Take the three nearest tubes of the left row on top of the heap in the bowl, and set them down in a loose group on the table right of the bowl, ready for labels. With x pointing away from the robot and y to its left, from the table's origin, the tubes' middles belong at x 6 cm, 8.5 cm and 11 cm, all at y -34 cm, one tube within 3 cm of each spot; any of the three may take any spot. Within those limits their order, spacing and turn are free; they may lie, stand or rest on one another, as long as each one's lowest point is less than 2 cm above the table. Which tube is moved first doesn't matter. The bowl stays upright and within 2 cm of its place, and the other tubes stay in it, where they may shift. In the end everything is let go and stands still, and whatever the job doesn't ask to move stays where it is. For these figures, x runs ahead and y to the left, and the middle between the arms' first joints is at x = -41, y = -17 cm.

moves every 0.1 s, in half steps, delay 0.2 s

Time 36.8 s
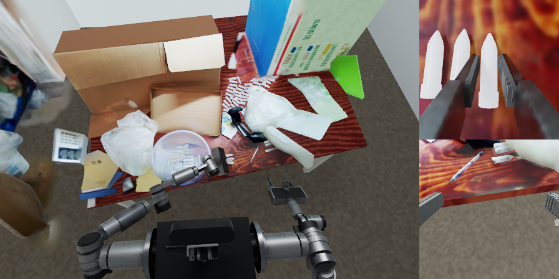C564 R592786337496562578600501504092e613764213 L532819369546586523522514403020e442738308

hold
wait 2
L500480497
L500460494
L483434478500500500525
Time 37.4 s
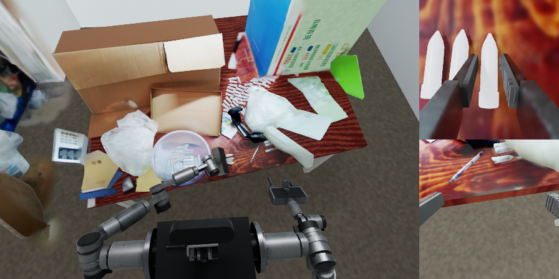C564 R592786337496562578600501504092e613764213 L533818369546586523522514403020e441739308

L461416463500498500525e443558490
L451412456500500500540e456558480
L452414454500500500528
L474450475500500500516
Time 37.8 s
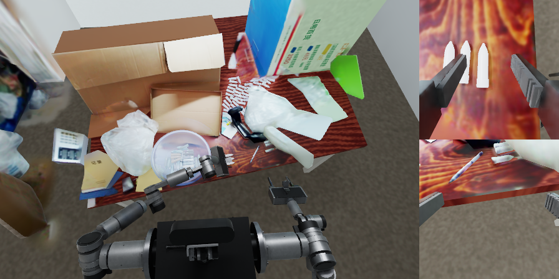C564 R592786337496562578600501504092e613764213 L529802363546586523521515403047e434744308

L491488495
Le506506494
Le506504494
hold
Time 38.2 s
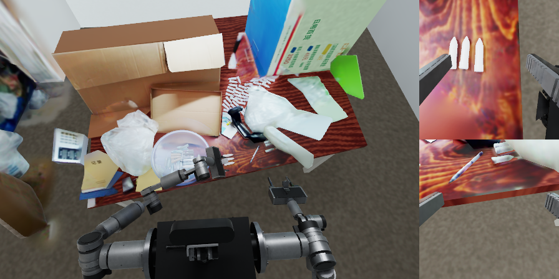C564 R592786337496562578600501504092e613764213 L524793359546586523522514403069e429748307

hold
hold
hold
hold
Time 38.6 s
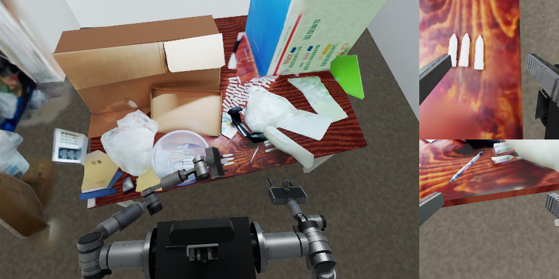C564 R592786337496562578600501504092e613764213 L524794359546586523522514403069e430748307

hold
hold
hold
hold
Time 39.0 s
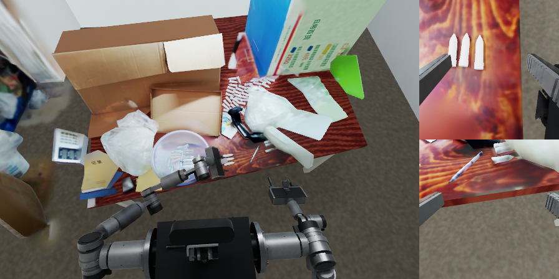C564 R592786337496562578600501504092e613764213 L524794359546586523522514403069e430748307

hold
hold
hold
hold
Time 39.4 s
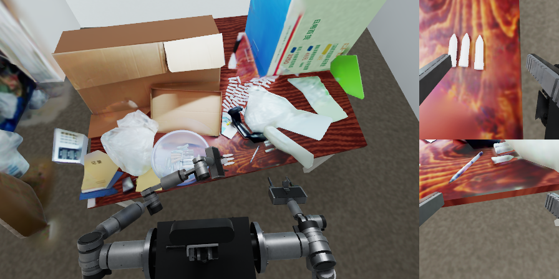C564 R592786337496562578600501504092e613764213 L524794359546586523522514403069e430748307

hold
